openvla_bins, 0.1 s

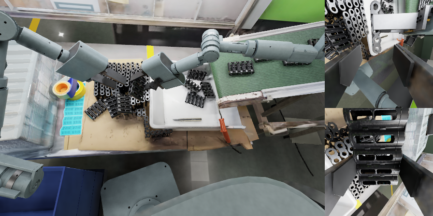R -95 -105 645, -78 18 60, -61 -42 -67, 65. L -162 -93 559, 62 28 74, 79 -17 -59, 52. Base. Head -21 67. Camera 792, 13 -41 -90

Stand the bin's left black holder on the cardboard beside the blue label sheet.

128 128 128 128 128 128 148 129 127 130 129 128 126 151 128 128 128 128 128
